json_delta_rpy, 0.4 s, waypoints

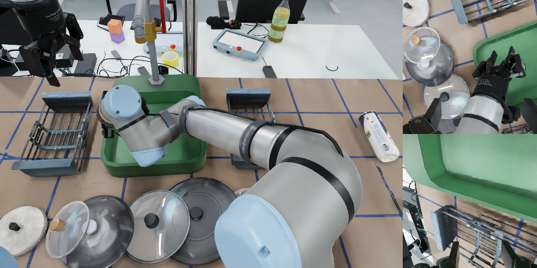R 559 275 226, 51 43 -75, -82 -4 -58, 50. L 471 273 479, 0 0 -100, 96 -29 0, 87. Camera -11 -5 869, 62 -4 -79, -2 -100 3

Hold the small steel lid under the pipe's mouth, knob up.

{"right": {"position": {"x": -122.0, "y": 104.8, "z": -57.9}, "rotation": {"roll": -3.1, "pitch": 15.3, "yaw": -9.4}}, "left": {"position": {"x": -0.5, "y": -0.2, "z": 0.5}, "rotation": {"roll": 0.1, "pitch": 0.0, "yaw": 0.3}}}
